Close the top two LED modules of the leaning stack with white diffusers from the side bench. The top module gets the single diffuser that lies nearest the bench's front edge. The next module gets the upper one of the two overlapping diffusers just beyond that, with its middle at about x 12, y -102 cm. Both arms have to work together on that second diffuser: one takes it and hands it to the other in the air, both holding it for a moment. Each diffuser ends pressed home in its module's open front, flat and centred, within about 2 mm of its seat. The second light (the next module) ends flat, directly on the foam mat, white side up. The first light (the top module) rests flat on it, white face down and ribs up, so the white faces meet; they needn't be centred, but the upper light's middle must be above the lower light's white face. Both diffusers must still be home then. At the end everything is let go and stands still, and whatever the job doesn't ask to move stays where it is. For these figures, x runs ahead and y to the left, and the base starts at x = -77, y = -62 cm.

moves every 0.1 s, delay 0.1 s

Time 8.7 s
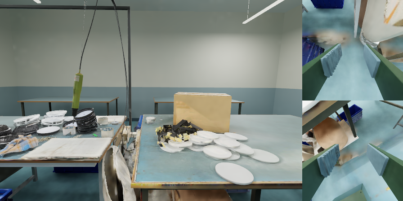C508 R606608339515569571586526456050e559631301 L406676381500569573600498501039e395659251 E500508

R500485500e493479507 L500484500e500488502
R499484500 L500486500
R500484500e494479506 L500484500
R500485500e493479507 L500485500e499488502
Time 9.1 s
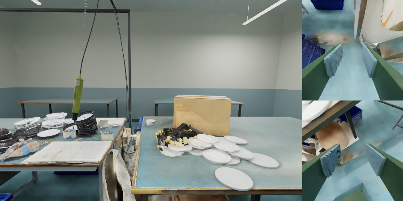C507 R605607337516569571585526455049e557631300 L404676380501569572600498500038e392659251 E500508

R499485501 L500486500
R501486500e495482506 L500486500
R499486500500500500495e502488497 L500488500500500500494
R500485499500499500495 L500485500500500500494
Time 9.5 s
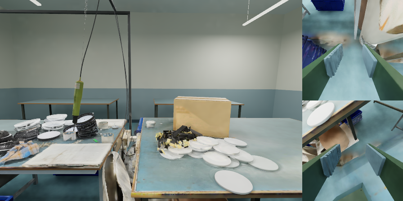C508 R604608339515569571586527456046e557631302 L404677382501569573600498500034e392660253 E500508

R500485500 L500484500
R500485500e498483503 L501484500e500487501
R500485500e486474516 L501485500e500495505
R499484500 L500486499
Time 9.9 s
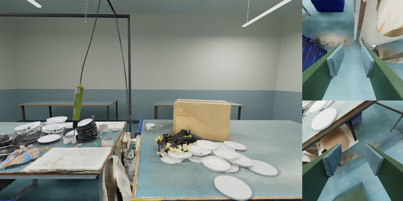C508 R606611337516569571585526455045e558634300 L405680381501569573600499500033e392662251 E500508

R500484500e503487497 L500485500
R501487500e497485504 L500487500
R500487500500500500495e497485504 L500487500500500500493
R499486500500500500495e490479510 L500486500500500500493
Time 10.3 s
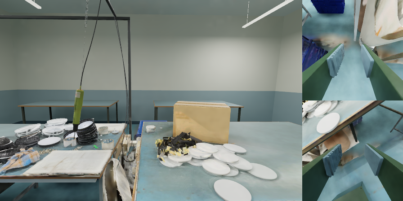C508 R605610341515569571585527455042e557632305 L405679385501569573600499500028e392661255 E500508

R500485500 L500484500
R499484500 L500486500
R499484500e502487498 L500486500e500483499
R500484500e507490493 L500484500e500480498
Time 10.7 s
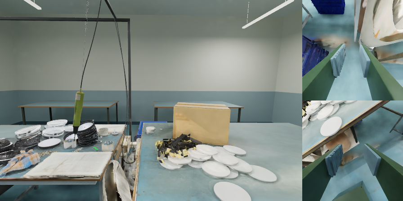C507 R605607340514569571586527457041e556628306 L405675381500569573600498501027e394661253 E500508

R501485500 L500484500
R501487500 L500486500
R500493500e503496497 L500495499e501492499
R499497500e508505491 Le501493497
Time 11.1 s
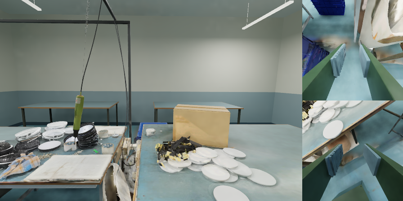C508 R604607340514569571586527456041e555629305 L404676382501569573600498500027e392661253 E500508

hold
hold
hold
L499496503e499499505
L494483511e496497517
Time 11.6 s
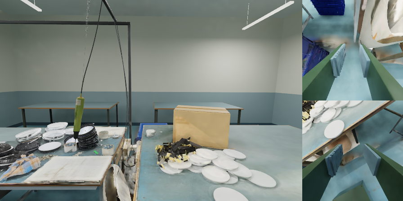C507 R604609338515569570585527455041e555631302 L404676383502569572600498500027e390660257 E500508

L489466520500499500500e492493533
L484449526e488488546
L481434529501499499500e485482556
L480422528e483474563
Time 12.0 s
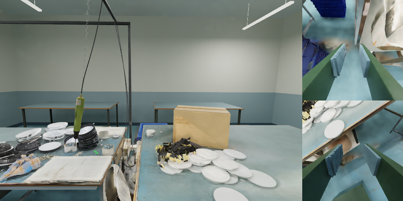C508 R602609338515569571586527456041e553631302 L395653393501569572600497502027e384653275 E500508

L479412524502499500500e482467567
L479407516e481459566
L480406507502500501500e481453563
L480408499e482449556
